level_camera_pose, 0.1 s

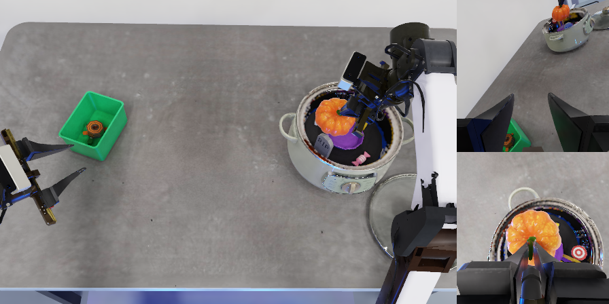R 243 676 467, -35 90 25, 46 -6 89, 5. L -257 628 329, 70 35 62, 46 44 -77, 42. Camera 904, 1 88 48, 100 -1 0
R561669367465590525546494589005 L436657332570535562546544423042

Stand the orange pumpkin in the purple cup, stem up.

R565669368464590526547494588000 L436657332570535562546544423043
